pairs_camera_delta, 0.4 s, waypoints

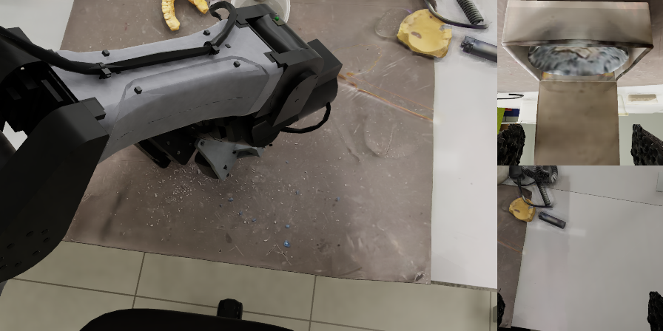R 362 -125 475, 0 -14 99, 100 -2 -1, 94. L -117 -70 729, -67 -13 73, -49 82 -30, 71. Camera 715, -2 -35 -94

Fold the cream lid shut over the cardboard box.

R: position x=+0 y=+0 z=+0 | L: position x=-6 y=-4 z=-2 rotation rx=-4.2 ry=+6.9 rz=-2.2 grip=+1
